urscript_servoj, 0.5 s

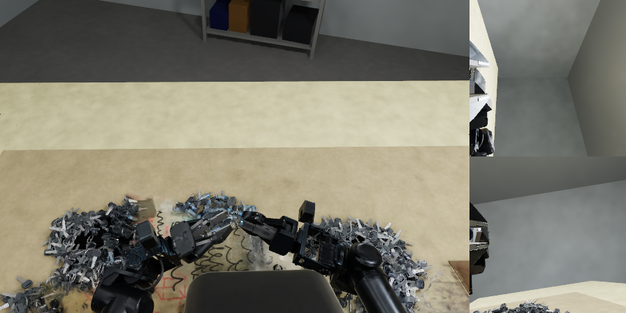R joints -16 -21 18 -74 -119 63 11, 448 -19 212, 31 92 22, -7 25 -96, 17. L joints -1 23 -21 -96 34 -14 -50, 427 36 238, 34 -89 30, -94 -35 -1, 30. Camera -10 26 967, 66 -2 -75, -2 -100 1
servoj([-0.2832, -0.3592, 0.3064, -1.2907, -2.0844, 1.1004, 0.1843]) # right
rq_move(214) # right
servoj([-0.0160, 0.3998, -0.3655, -1.6756, 0.5882, -0.2507, -0.8687]) # left
rq_move(184) # left

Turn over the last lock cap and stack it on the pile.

servoj([-0.2523, -0.3077, 0.3064, -1.2695, -2.1460, 1.0877, 0.1894]) # right
rq_move(228) # right
servoj([-0.0166, 0.3984, -0.3655, -1.6754, 0.5910, -0.2509, -0.8689]) # left
